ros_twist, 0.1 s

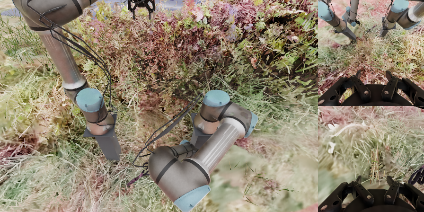R -233 -183 309, 15 14 -98, 33 93 18, 87. L 430 64 1103, 0 0 -100, 8 100 0, 84. Camera -554 -6 1437, 68 -3 -74, -2 -100 1

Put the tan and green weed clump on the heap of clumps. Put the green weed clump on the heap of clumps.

right_twist: {linear: {x: 0.000, y: 0.000, z: 0.000}, angular: {x: 0.00, y: 0.00, z: 0.00}}
right_gripper: {position: 0.087}
left_twist: {linear: {x: 0.439, y: 0.025, z: -0.076}, angular: {x: 0.00, y: -0.01, z: 0.90}}
left_gripper: {position: 0.084}
